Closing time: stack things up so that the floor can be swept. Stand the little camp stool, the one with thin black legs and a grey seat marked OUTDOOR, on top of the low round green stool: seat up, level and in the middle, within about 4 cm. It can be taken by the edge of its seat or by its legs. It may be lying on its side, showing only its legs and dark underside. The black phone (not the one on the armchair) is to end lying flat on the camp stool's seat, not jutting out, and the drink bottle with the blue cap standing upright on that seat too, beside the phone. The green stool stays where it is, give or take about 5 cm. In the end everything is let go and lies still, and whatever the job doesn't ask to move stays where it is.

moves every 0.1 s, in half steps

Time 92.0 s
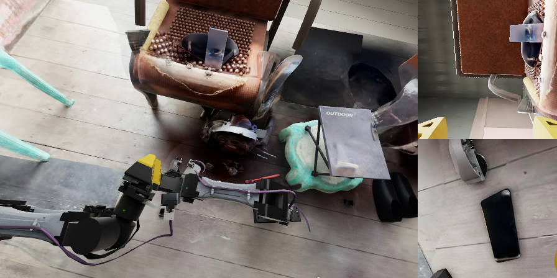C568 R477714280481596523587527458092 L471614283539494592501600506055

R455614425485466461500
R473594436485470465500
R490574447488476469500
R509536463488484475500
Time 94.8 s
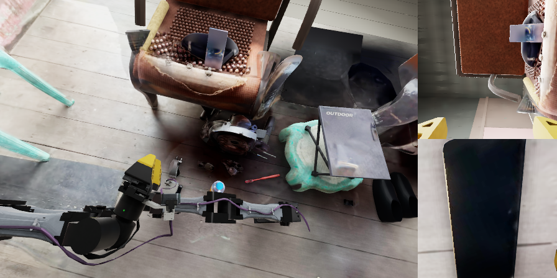C568 R463751264503599514597501475092 L471614283539494592501600506055

R502554506513504491500
R511540513512504493500
R509536515512504495500
R505538516510504497500
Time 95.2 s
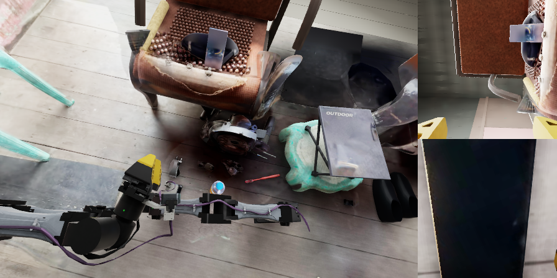C568 R464758264507599515597497475092 L471614283539494592501600506055

R503542516510504499500
R501530514510504501500
R493516515510504503500
R491506515510504505500
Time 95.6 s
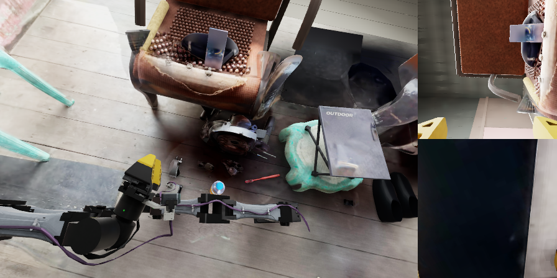C568 R465762264509598516597495475092 L471614283539494592501600506055

R491504515510504505500
R493504515510504505500
R495504514508504505500
R497504510508504503500
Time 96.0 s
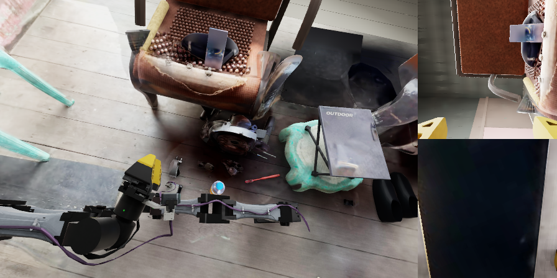C568 R463762265507598518597498474092 L471614283539494592501600506055

R503506508
R504504506
R506504502
R506504500
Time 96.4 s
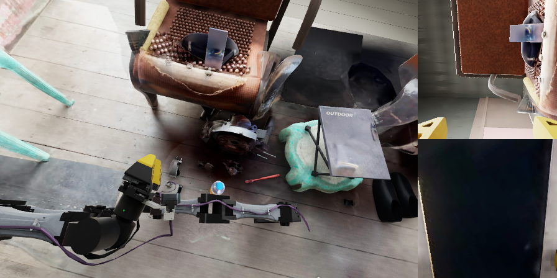C568 R463763266506598520596499473092 L471614283539494592501600506055

R506502498
hold
hold
hold
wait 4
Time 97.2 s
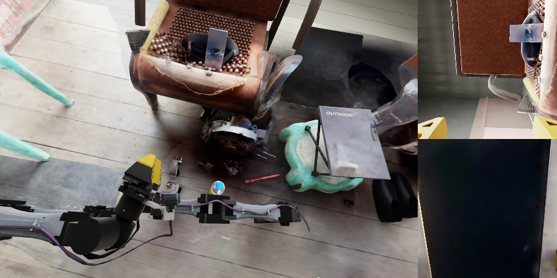C568 R464763266506598521596499473092 L471614283539494592501600506055

hold
hold
R502500498498500498460
R502500498498500498460
